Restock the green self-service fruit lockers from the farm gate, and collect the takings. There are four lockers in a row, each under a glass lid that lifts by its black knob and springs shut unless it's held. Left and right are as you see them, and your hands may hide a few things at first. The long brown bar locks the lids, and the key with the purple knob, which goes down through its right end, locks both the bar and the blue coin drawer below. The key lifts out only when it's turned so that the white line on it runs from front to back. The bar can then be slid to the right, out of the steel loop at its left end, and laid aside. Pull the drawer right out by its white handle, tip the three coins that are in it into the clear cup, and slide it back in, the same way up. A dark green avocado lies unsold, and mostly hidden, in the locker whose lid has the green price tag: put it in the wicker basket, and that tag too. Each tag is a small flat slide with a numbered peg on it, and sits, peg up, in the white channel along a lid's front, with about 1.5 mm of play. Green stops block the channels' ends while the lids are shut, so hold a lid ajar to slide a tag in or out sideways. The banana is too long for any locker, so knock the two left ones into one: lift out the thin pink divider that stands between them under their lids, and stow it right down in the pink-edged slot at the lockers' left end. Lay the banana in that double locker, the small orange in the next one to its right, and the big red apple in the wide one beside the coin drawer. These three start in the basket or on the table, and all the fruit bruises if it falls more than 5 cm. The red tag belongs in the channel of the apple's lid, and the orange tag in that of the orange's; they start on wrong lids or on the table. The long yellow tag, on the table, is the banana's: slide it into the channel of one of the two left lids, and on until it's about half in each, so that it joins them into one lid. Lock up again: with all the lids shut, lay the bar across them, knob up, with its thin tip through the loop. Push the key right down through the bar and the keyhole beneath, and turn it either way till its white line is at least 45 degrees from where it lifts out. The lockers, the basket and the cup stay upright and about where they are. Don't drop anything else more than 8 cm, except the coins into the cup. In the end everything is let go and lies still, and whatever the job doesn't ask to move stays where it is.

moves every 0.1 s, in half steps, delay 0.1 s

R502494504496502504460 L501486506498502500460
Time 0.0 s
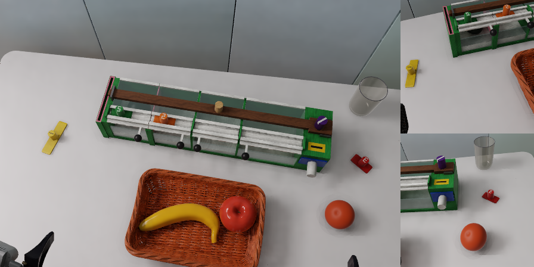C566 R573668271512548587598507482100 L428668286531556577593500462100

R505488505493504507460 L503472512494504503460
R510476515488508514460 L507448525490508503460
R515466522484510516476 L512430537491512505475
R515464526484510516488 L515426543490514503487
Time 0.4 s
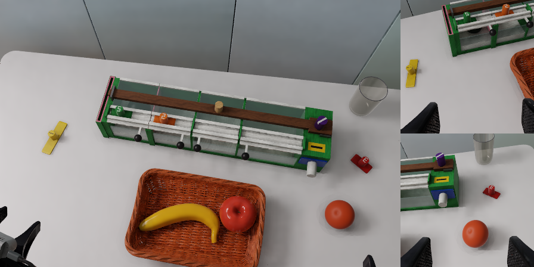C566 R573665272511554584597512479046 L428662289532561572591499460045

R516466532484512516500 L520432552491514505500
R517468538482514516500 L523436560489512505500
R517468544480516516500 L528438565489510505500
R514476535485512512500 L522452550492508503500
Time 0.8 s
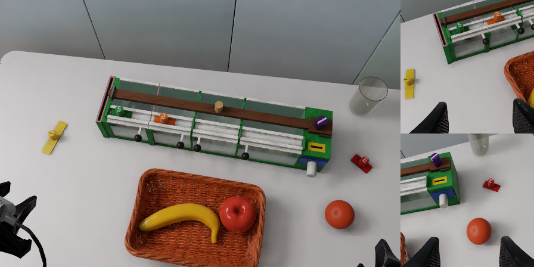C566 R575661277511562578594519472043 L431653296535566566589500454042

R513478541485512510500 L530460551494510503500
R512480551483514510500 L535466558492510503500
R513478563481516512500 L540464570491510505500
R512484547487514508500 L531470555494506503500
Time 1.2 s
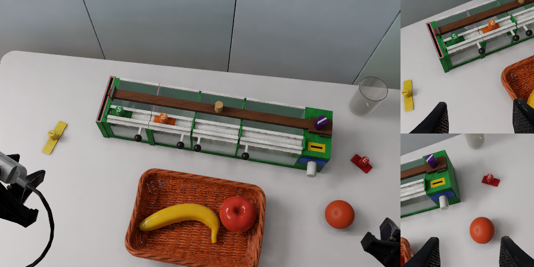C566 R576658284511570571591522464043 L435648305536571560586500448042

R510490553487516506500 L535476556494508503500
R508494564483516506500 L542480562494508503500
R507494578481520508500 L551480573493510505500
R507494560487516506500 L541484556494508503500
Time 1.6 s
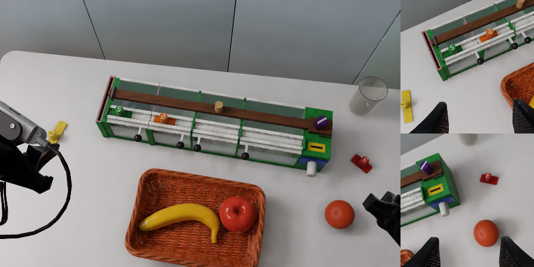C566 R578657294513577563586523454043 L441645314537575555583499445042

R501502560486514504500 L543490555496508502500
R498508567486516502500 L547498559495510505500
R497512581484518502500 L558498566495512505500
R499510561488514501500 L546498551496508504500
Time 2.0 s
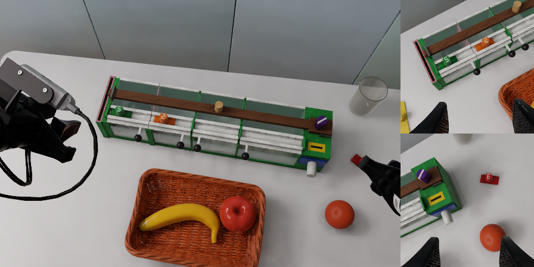C566 R577658304516582555581521445043 L448645324537579548581498441042

R497516559488514499500 L548502549496508504500
R491520563488516499500 L554508552496508504500
R489526576488518497500 L562512561495510505500
R493520557492514497500 L548510547496506502500
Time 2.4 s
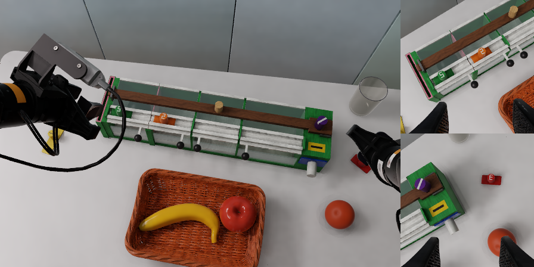C566 R575662317520587546575517436043 L457648334537583543577499436042

R490524556492514497500 L550514544496506502500
R489530558492514497500 L558518544496508504500
R484538568489516495500 L567524553496510504500
R488530550491512495500 L551518540498508504500
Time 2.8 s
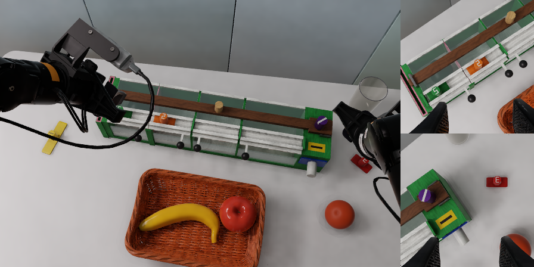C566 R573668326524589539570513429043 L466652341536585538574498433042

R488532548493512495500 L551522536498506504500
R486538550493514495500 L557526538498508504500
R481548559493516493500 L567534542496508504500
R485538544493512493500 L552526532498506502500
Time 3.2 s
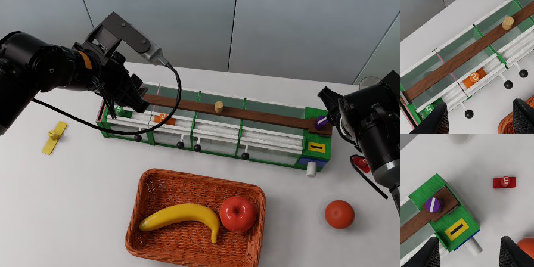C566 R570674333527590535566509425043 L472657346535587534572499431042

R485540540495512493500 L552530530498506502500
R483544544495512493500 L558532529498506502500
R478552551495514491500 L568540534498508504500
R484540538495512493500 L553530526498506502500
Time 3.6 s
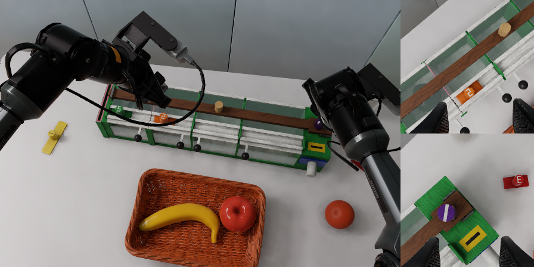C566 R566683342532590530560505420043 L482665351533590529569498427042

R488540532495510493500 L551534524498506502500
R490544531497510492500 L555538524498506502500
R490552533497510492500 L565548523498508504500
R493540525497508492500 L552538516498506504500
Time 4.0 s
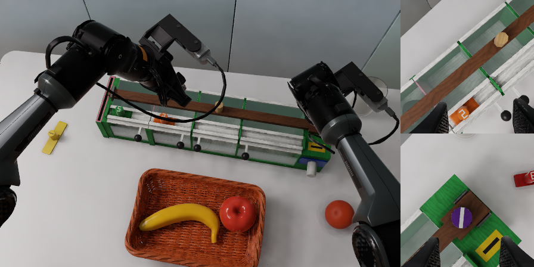C566 R563692347536589526556502417043 L490673355532591526566498425042

R498528516497504494500 L550540514498506504500
R502518514 L552544514500506502500
R504518514502502496500 L560554513498508504500
R505514511 L550542510498506502500
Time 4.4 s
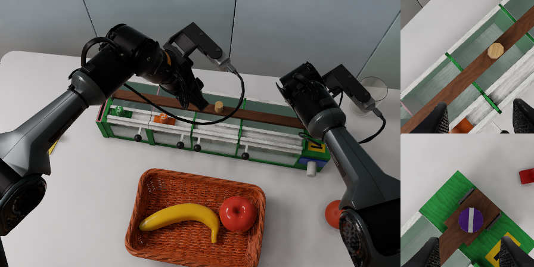C566 R563697348538589523554499416043 L497682357530593522563498423042

R505508509 L543538509500504502500
R503502506 L537534506500504502500
R504500504 L535532506
R504502504 L533530506502502500500
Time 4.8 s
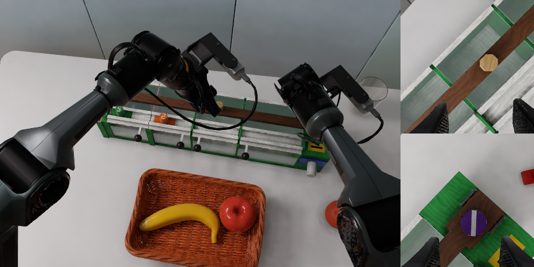C566 R563697349539589524554500416043 L502690358528594520561499421042

R502502502 L529522507502502500500
R502500502 L525514507
L521508506
L519508504
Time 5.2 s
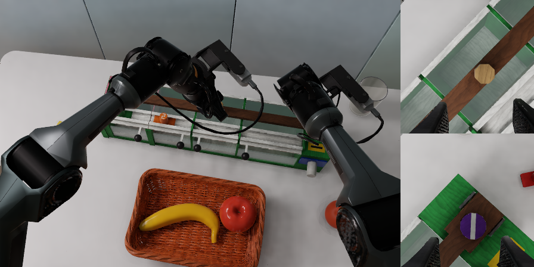C566 R563698349540589524554499416043 L505695358527594519560499420042

L517508506
L517508504
L517510504502500498500
L514506502
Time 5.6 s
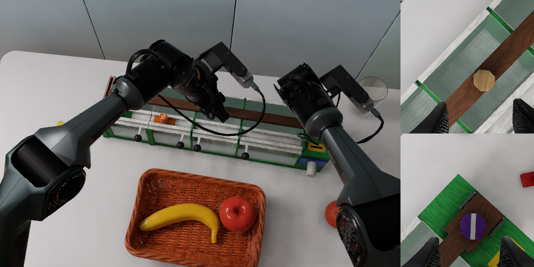C566 R563698349540589524554499416043 L506696359527594519560499420042

L512502501
L512496503
L512492503
L512492503
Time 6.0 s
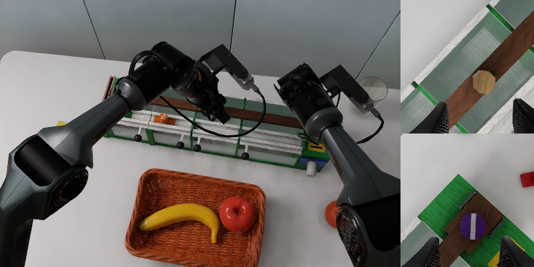C566 R563698349540589524554499416043 L506698359527595519560499420042

L512492501
L510492501
L504494502
L502496502
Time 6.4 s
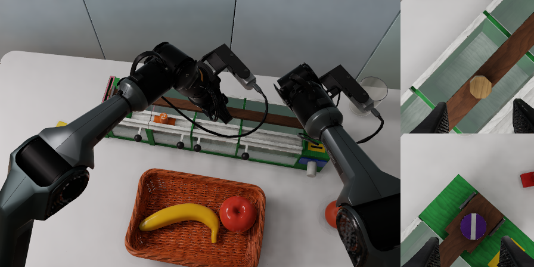C566 R563698349540589524554499416043 L508697359528594520560499420042

hold
hold
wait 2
R504510502498500500494 L504510502500502500490
R508518503498500500494 L510518503500502500490
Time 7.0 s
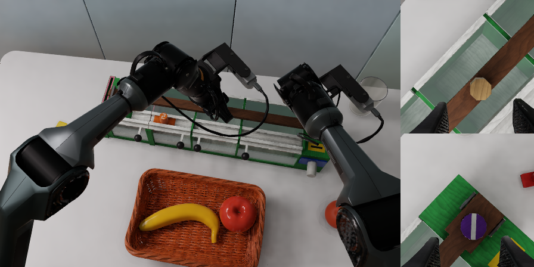C566 R563698349540589524554499416041 L508697359528594520560499420038

R513530505 L515528504500504500494
R517536504 L517532504
R518538500498500498500 L515530504
R518534498 L514524502
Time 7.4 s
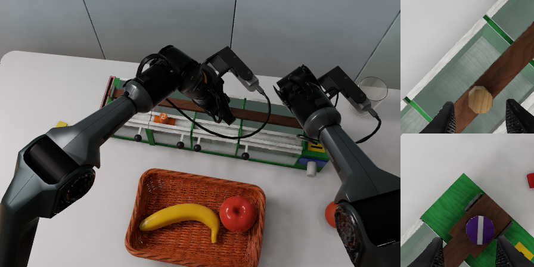C566 R564702351539589525555499417038 L510702360528594519560499420032

R516528496 L512518503
R514524496 L508516501
R514524496 L506516501
R514524496 L504516502
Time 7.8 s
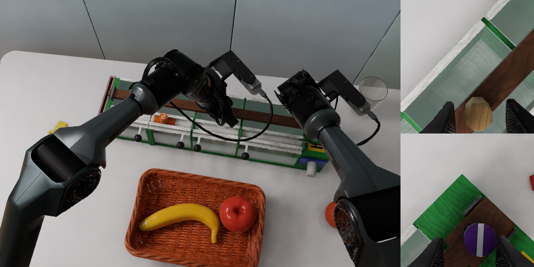C566 R565705351539588525556499417038 L511705360528594520559499420032

R514524496 L502520500
R511518495 L502516498
R509512493 L500512496
R509508493 L498510496
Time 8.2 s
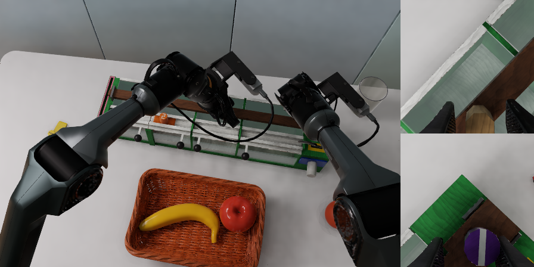C566 R565707352539588525556499417038 L512707361529594520559499420032

R509508493 L498508496
R507508493 L497508494
R507506495 L497508494
R504504498 L498506496
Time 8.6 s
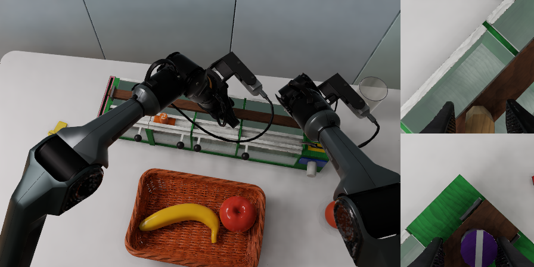C566 R566708351539589525555499417038 L512707361529594520559499419032

L498502496
hold
hold
hold
